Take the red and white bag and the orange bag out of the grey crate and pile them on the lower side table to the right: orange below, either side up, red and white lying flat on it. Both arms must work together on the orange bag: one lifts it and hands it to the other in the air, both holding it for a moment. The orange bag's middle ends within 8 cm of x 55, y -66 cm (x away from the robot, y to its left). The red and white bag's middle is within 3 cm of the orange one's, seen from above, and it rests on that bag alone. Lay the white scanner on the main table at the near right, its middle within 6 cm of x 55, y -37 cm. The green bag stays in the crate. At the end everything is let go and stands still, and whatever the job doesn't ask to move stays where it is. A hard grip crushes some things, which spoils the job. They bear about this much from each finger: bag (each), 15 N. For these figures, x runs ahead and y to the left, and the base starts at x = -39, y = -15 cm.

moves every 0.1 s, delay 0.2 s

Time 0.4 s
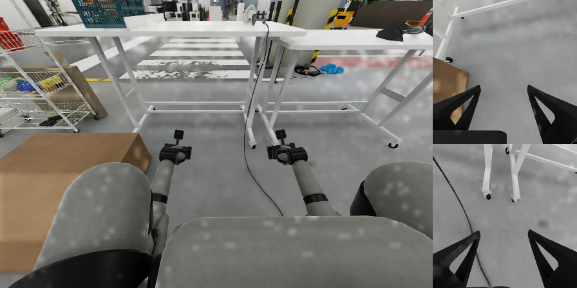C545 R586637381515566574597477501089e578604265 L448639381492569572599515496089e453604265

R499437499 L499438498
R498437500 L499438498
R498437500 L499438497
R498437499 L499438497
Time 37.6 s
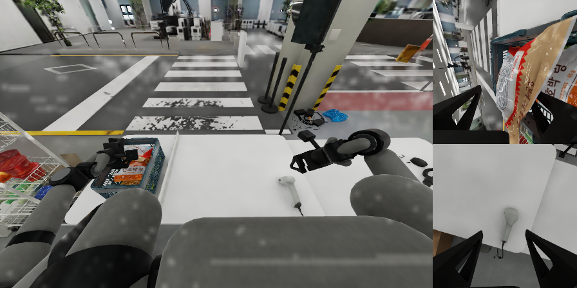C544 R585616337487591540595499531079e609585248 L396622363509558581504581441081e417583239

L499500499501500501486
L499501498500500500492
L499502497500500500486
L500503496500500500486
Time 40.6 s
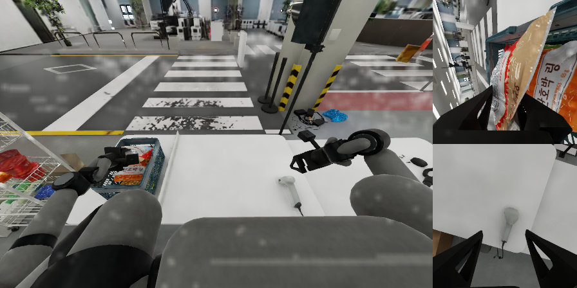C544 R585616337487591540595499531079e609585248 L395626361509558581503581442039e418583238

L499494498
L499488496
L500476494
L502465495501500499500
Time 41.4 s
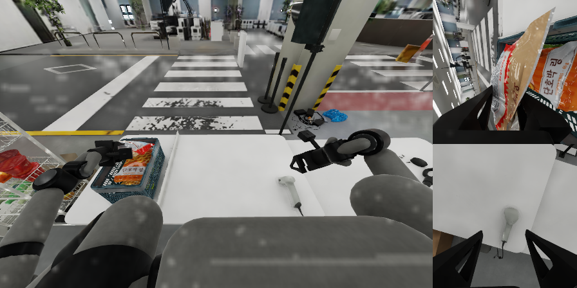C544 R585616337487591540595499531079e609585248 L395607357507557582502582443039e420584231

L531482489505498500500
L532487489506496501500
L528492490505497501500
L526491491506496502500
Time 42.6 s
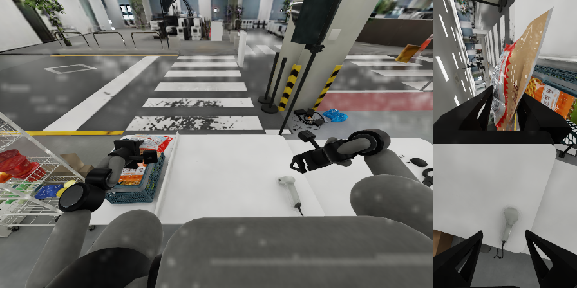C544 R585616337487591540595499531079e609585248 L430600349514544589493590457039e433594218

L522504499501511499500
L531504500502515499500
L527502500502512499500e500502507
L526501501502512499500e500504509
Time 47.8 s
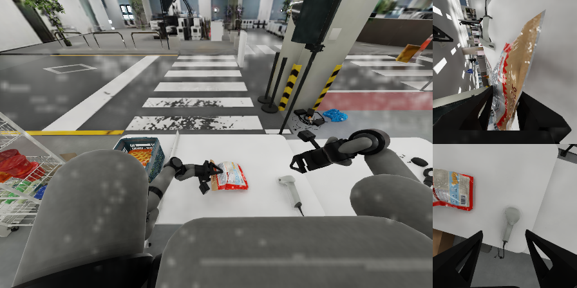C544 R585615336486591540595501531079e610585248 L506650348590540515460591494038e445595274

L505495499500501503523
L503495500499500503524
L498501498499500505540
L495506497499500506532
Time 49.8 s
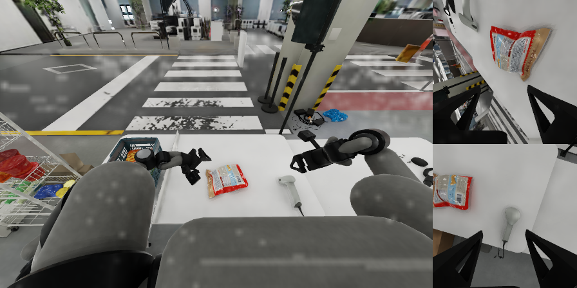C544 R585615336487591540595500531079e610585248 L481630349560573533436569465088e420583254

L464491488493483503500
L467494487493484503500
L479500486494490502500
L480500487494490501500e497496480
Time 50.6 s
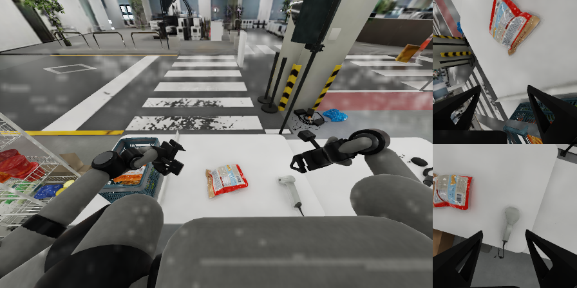C544 R585615336486591540595500532079e610585248 L457618345542579546454562436088e414576236

L477492494496488501500
L480493492496489500500
L474492490495486500500
L476492494496488500500
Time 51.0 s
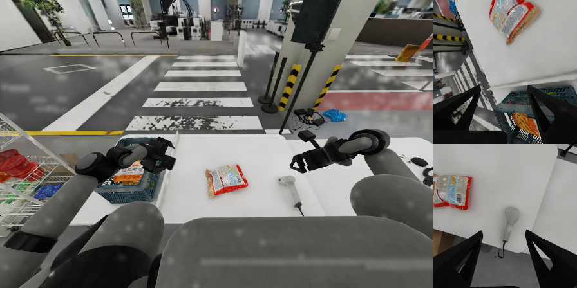C544 R585615336487591540595500531079e610585248 L446614342533582547468557424088e417580230

L479493493496488500500
L474491492495486501500
L477491494496488501500
L478493494495489500500
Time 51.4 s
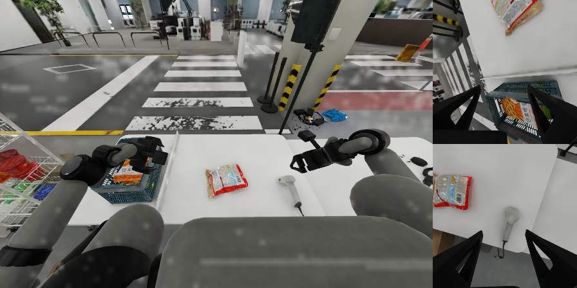C544 R585615336487591540595500531079e610585248 L436609341524584549481553417088e419582227

L472491494495486500500e506507499
L475491497497488501500e504506499
L474496499496490501500
L467497500494490501500
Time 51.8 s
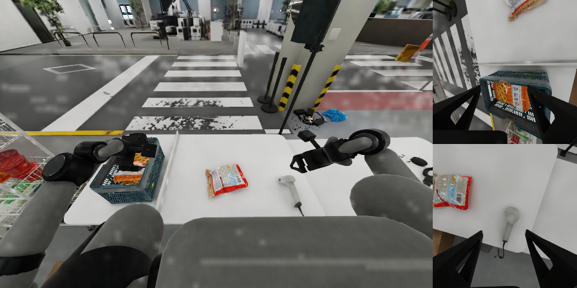C544 R585615336487591540595500531079e610585248 L426605339516586548498549413088e421583226

L468497501495491502500
L471500504494496502500
L467505505491499501500e483478516
L465506507491500500500e481475518
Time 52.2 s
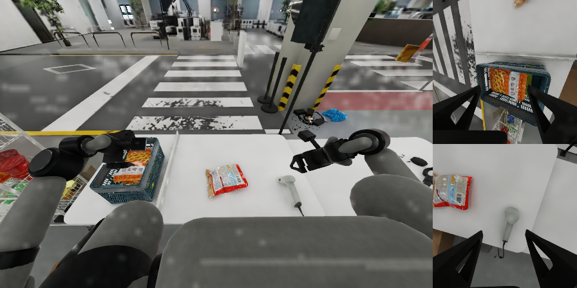C544 R585615336487591540595500531079e610585248 L416604340511589544506544410088e419581229

L483504504494502501500
L488505503495502501500
L486507503495501500500
L482507503495500500500
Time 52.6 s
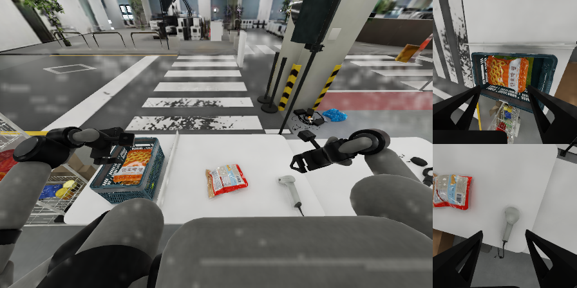C544 R585615336487591540595500531079e610585248 L405605343511592537506537407088e414574234

L487505503496501501500e492485508
L490504502496501501500e493485506
L492505501497501501500
L493506500
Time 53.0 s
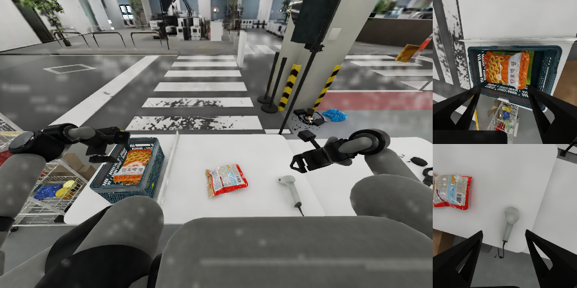C544 R585615336487591540595500531079e610585248 L399606344511594532506531405088e411570238

L494506500497500500500
L494503501
L493502502
L496504500498501500500e496491504
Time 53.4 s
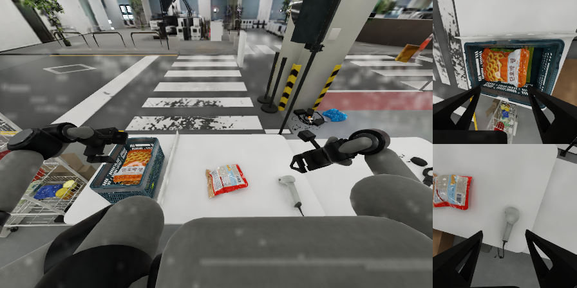C544 R585615336487591540595500531079e610585248 L396607345511595530507529405088e410566240

L499504499e497493502
L500504498
L499503498
L499503498
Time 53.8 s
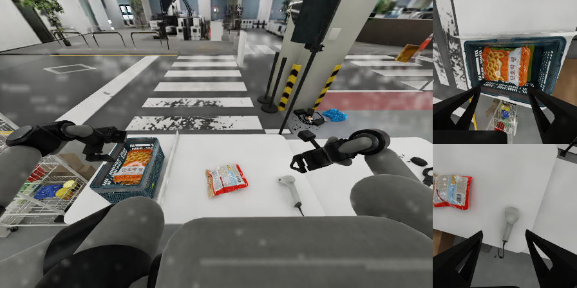C544 R585615336487591540595500531079e610585248 L396607345512595529506528404088e409564241

L499503498
L499502499
L499502499
hold
hold
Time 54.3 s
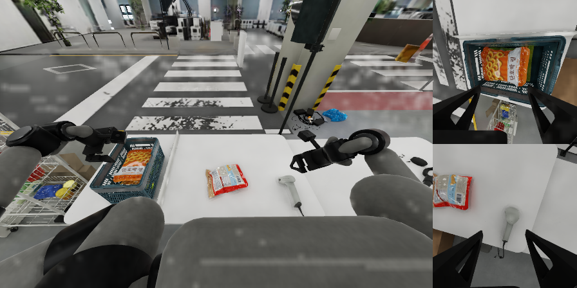C544 R585615336487591540595500531079e610585248 L396608345512595528506528404088e409564241

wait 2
L500515498498500500500
L500530495497500500500
L500535494496500500500
L500537493495500500500
L499535495496500500500
L499530496496500500500
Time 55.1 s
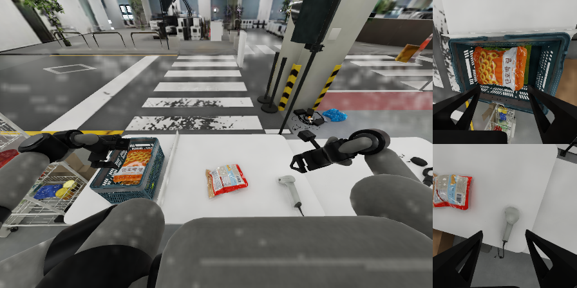C544 R585615336487591540595500531079e610585248 L396621342513597523507522403088e408563242

L498530497496500501500
L499531498497500501500
L499521499
L498516501
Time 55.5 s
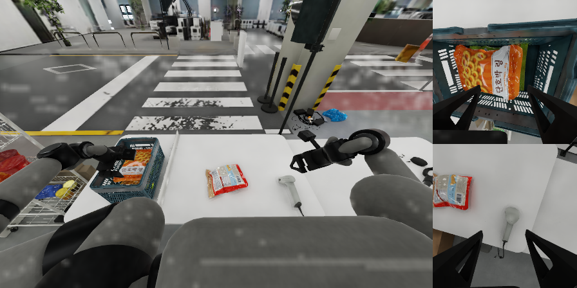C544 R585615336487591540595500531079e610585248 L396634340513598517507517402088e407561245

L498516504
L499518502
L499516504
L500513507
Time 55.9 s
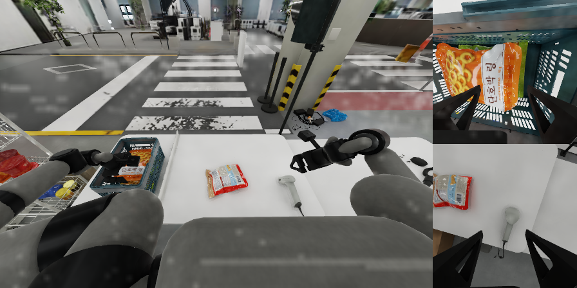C544 R585615336487591540595500531079e610585248 L396642338513598515506514401088e407558249

L502513506
L502514505504500500500
L503515505507500500500
L503512505510500500500
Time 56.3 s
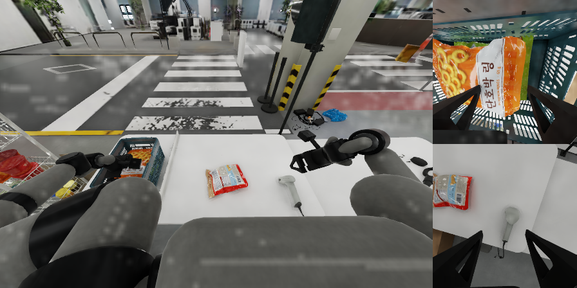C544 R585615336487591540595500531079e610585248 L395646343511597521506521402088e408562250

L503510504512500499500
L503509501508500500500
L503507499504500500500
L503500500504500500500
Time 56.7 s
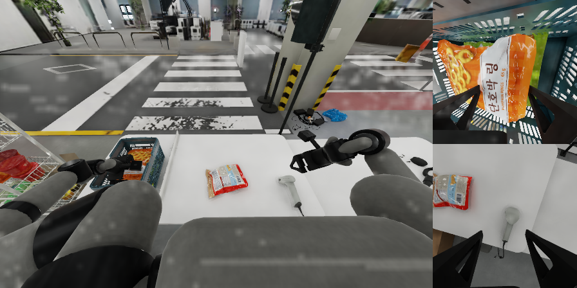C544 R585615336487591540595500532079e610585248 L394647345511593534506533406088e409565248

L503496498506500500500
L503491498508500500500
L502489498509500500500
L504489498510500500500
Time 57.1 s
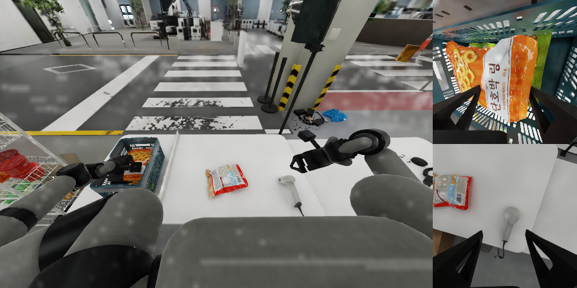C544 R585615336487591540595500531079e610585248 L394643346510589544506544410088e409566242

L504488498511500500500
L505486501511500499500
L503486504511500500500
L502484508511501500500
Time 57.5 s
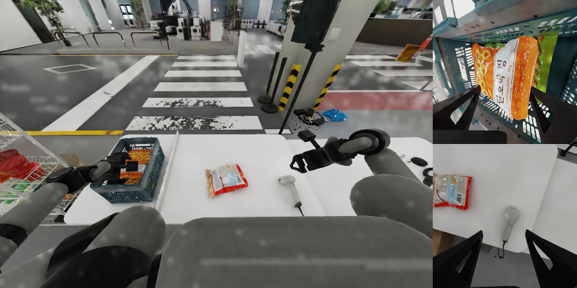C544 R585615336487591540595500531079e610585248 L394637346509583555506555417089e410569236

L502482512511501500500e507514495
L500483516508500500500e505511502
L501484519507499500500
L501491521504500500500
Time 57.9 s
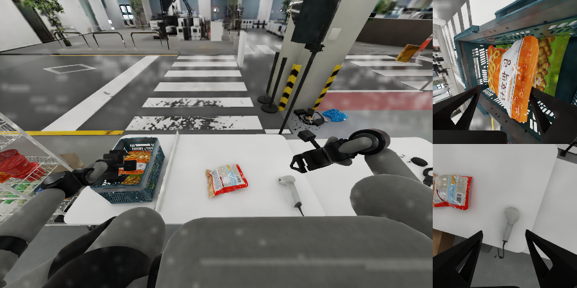C544 R585615336486591540595500532079e610585248 L394630350509575566505566425089e412572235

L500496522
L499501522
L498498523501500501500
L497497518
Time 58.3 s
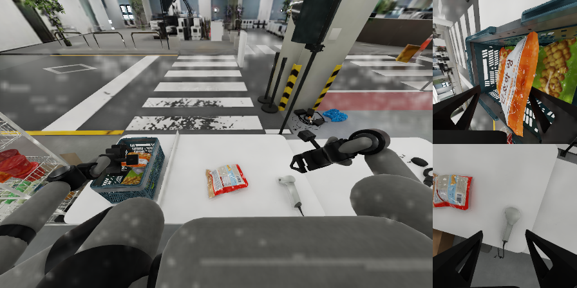C544 R585615336487591540595500531079e610585248 L395631356510574567506567426089e411571240

L497496513501500502492
L499501509501500501492
L500505502500499500478
L500506498501499500483
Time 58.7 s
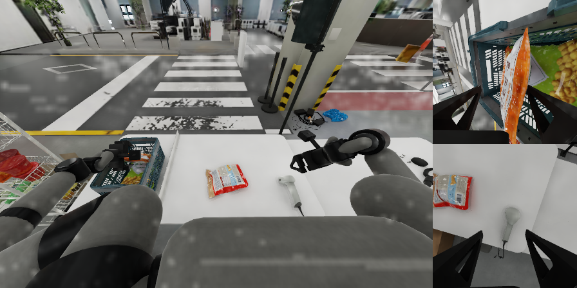C544 R585615336487591540595500531079e610585248 L395631361509574566504566425081e410569245

L501506496501500500491
L502506496500500500485
L502505496500500500485
L503504497501500500492
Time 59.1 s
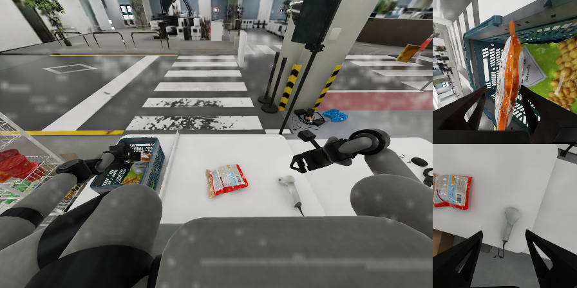C544 R585615336487591540595500531079e610585248 L394633360509574566505566425056e410569245

L503502498
L503501500
L502501501
L501500501
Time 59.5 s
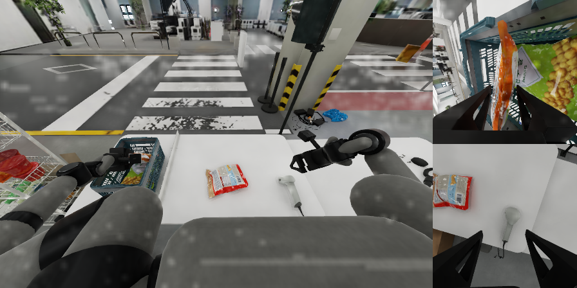C544 R585615336487591540595500531079e610585248 L395634359509574567505566425047e410569244

hold
L502500502
L501500501
hold
hold
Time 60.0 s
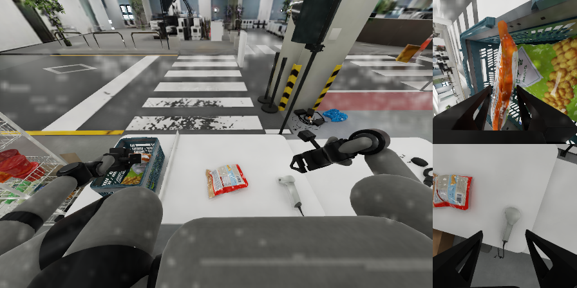C544 R585615336487591540595500531079e610585248 L395634359509574567505567426047e410569244

hold
L501502500500501500495
L501502499500501500495
L500502498500500500494
L499503498500500500494
L500504497500500500494
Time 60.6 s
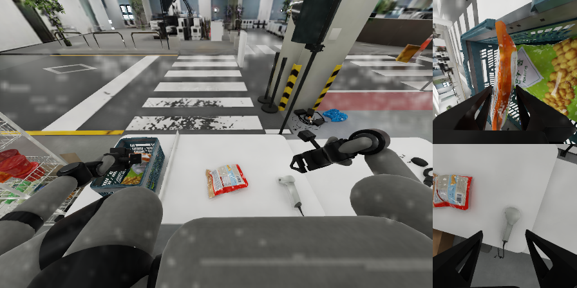C544 R585615336487591540595500531079e610585248 L395634359509574567505567426043e410570244

L500503498500500500494
L499504497499500500494
L500503497499500500494
L500503498499500500494
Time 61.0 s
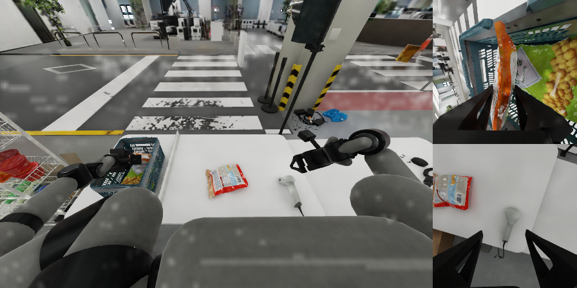C544 R585615336487591540595500531079e610585248 L395635358509573567505567426039e410570243

L500504498499500500494
L500503499499500500494
L499502499500500500494
L499503498499500500494
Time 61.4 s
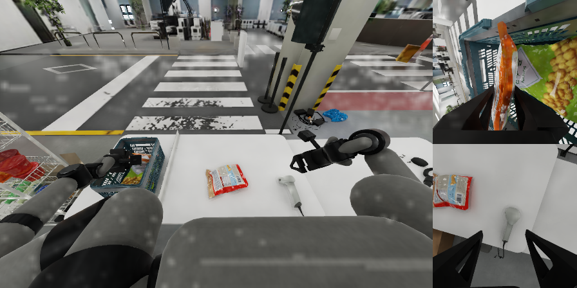C544 R585615336487591540595500531079e610585248 L395635358509573567505567426035e410570243

L499502499500500500507
hold
hold
L499495498
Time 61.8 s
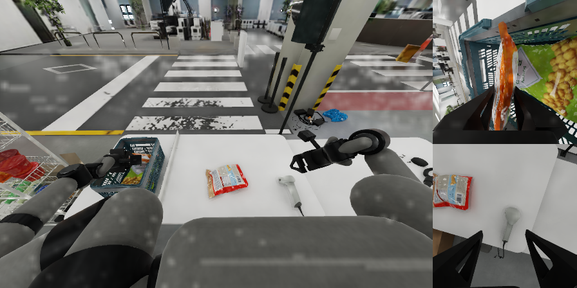C544 R585615336487591540595500531079e610585248 L395635358509573567505567426034e410570243

L500489497
L502479496
L504472496501500499500
R493502505506495501500 L502467495
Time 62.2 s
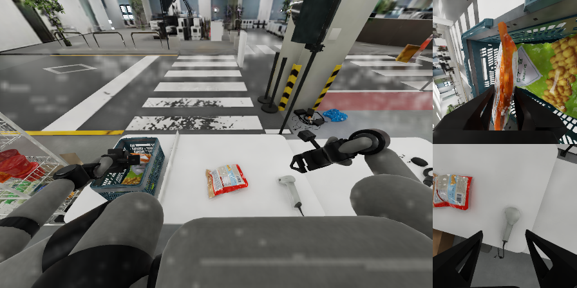C544 R585615336487591540595500531079e611583247 L395631356509573568504567426034e411570240

R486503510512490501500 L504469492501500499500
R489506503508491499500 L503484493
R488509500506492500500 L503484493503499499500
R485506506510490501500e512478487 L504475491505499499500
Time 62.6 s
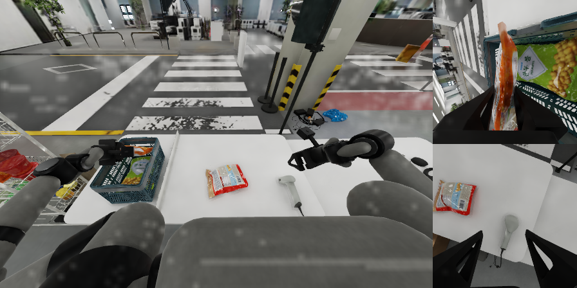C544 R581615340481585550592497540079e616576243 L394616355507571570503570429034e412572234

R487505504508491500500e512477491 L502475494505499499500
R487509501506491500500 L502476493507499499500e513519488
R483507504509490502500 L504472491509499500500e517524485
R487506503508491501500 L501472492509499501500
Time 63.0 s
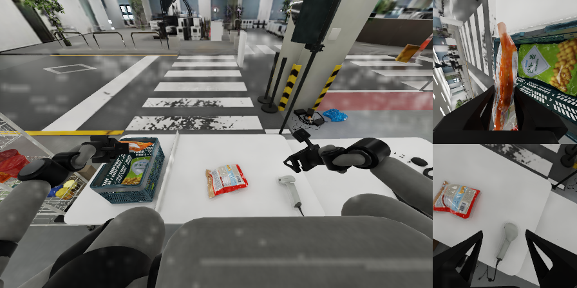C544 R577615342475578557587493548079e618571240 L395608353507567574504574433034e415576229

R485507503509490500500 L509473496509500501500
R482506508513488501500 L521477497508502501500
R482506507512488501500 L530489500505503501500
R485508504509490501500 L532499504501503501500e509513500
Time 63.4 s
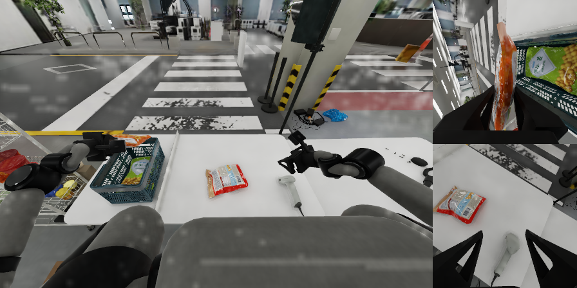C544 R570615347464565567578483560079e619569238 L401596351507557582501582443034e420582225

R488506505509492501500 L535502507500504501500e507512504
R487505505509491501500 L536502508500505500500
R487505505509491501500 L534500509501504501500
R487505505509491500500 L536501509500504501500
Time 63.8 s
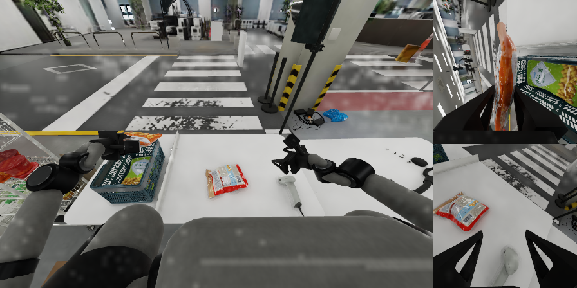C544 R565617349454555570571475566079e620567239 L414598353510557581497582443034e422585225

R493504503505495500500 L524501506500504501500
R494500506506495500500 L523498507501504501500
R491499508509493500500 L528499509501504501500e499502508
R488502508510491499500 L540501510500505501500e497501511
